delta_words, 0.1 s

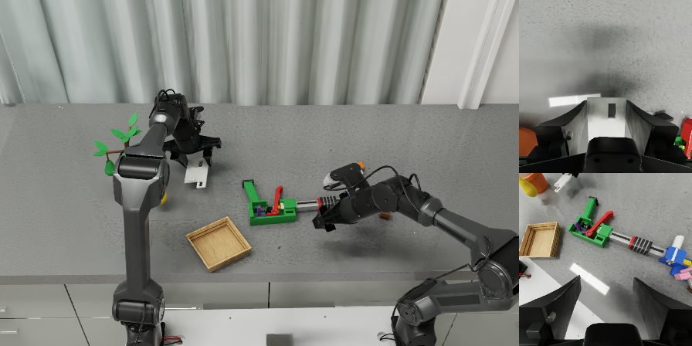R 168 965 846, -44 81 39, 82 19 54, 76. L -157 1014 1083, 18 97 17, 98 -18 -5, 56. Camera 1065, 0 70 71, 100 0 0

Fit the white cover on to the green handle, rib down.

R left 15 up 11 away 7 tipnear 4 cw 16 tipleft 15 open 1 L right 65 up 26 near 36 tipnear 3 ccw 3 tipright 15 close 41
